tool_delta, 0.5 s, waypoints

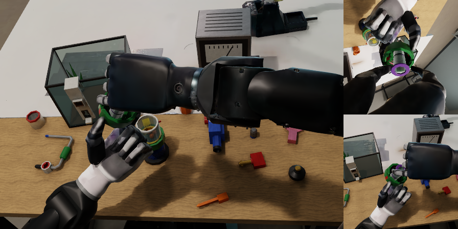R -142 409 382, -50 74 45, -86 -47 -17, 34, tips -19 74 181, -21 132 190, -26 87 129, -44 91 126, -64 96 121. L -156 443 385, 16 -98 14, 69 21 69, 61, tips 9 84 159, 9 169 163, 19 114 109, 37 109 105, 54 114 103. Camera 710, -11 76 64, 99 14 0

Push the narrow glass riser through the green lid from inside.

R491501489500498500501i500500500 L497502497499499501456t500500500r500500500
